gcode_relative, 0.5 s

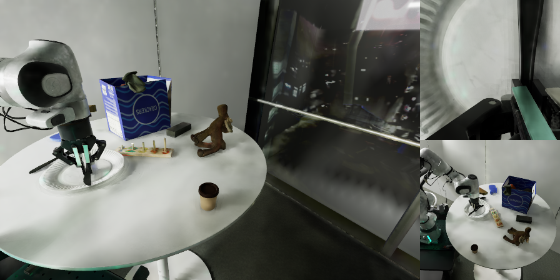R 342 205 21, 0 0 -100, 78 -62 0, 13. Camera 34 -317 374, 83 33 -44, 39 -92 4

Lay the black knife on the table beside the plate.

G91 G1 X0.4 Y-0.5 Z50.8 A0.0 B-0.1 C0.0 S0.0
